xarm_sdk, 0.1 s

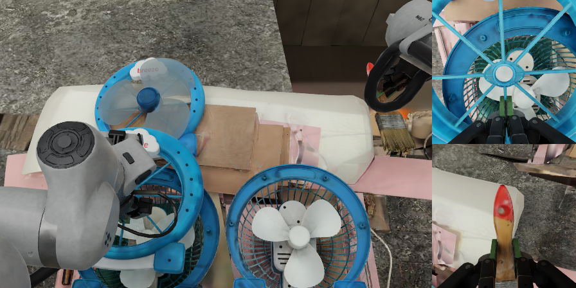R 704 -366 128, 14 25 -96, 21 -95 -22, 24. L 396 180 153, 12 -2 -99, -7 -100 1, 4. Camera 71 8 971, 51 0 -86, 0 -100 0
right.set_servo_cartesian([704.1, -365.5, 127.8, -167.1, -10.9, 9.8])
right.set_gripper_position(224)
left.set_servo_cartesian([395.6, 180.0, 152.6, 179.2, -7.2, -3.7])
left.set_gripper_position(41)

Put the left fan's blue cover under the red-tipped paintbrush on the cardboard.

right.set_servo_cartesian([704.3, -365.5, 127.7, -167.1, -10.9, 9.8])
right.set_gripper_position(1)
left.set_servo_cartesian([456.7, 156.6, 178.9, 179.2, -7.2, -2.7])
left.set_gripper_position(0)
